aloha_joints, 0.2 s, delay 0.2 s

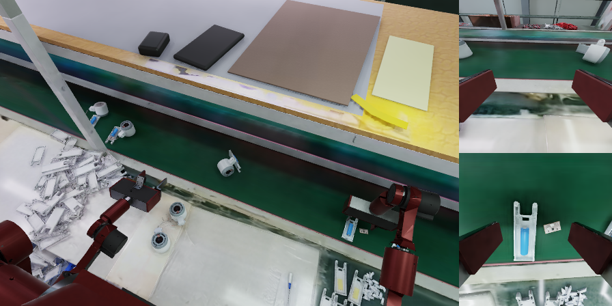R joints 149 -82 -101 -56 12 103 5, 624 -345 45, 18 -4 -98, -3 -100 4, 80. L joints -63 -92 105 -131 25 39 -18, 463 426 79, 93 1 -37, 2 -100 2, 92. Camera 84 -66 952, 56 25 -79, 40 -91 0
[-1.101, -1.603, 1.829, -2.294, 0.437, 0.682, -0.319, 1.00, 2.601, -1.423, -1.770, -0.973, 0.208, 1.800, 0.092, 0.87]

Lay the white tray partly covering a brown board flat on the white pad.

[-1.101, -1.603, 1.829, -2.294, 0.437, 0.682, -0.319, 1.00, 2.684, -1.238, -1.579, -0.826, 0.161, 1.951, 0.114, 0.87]
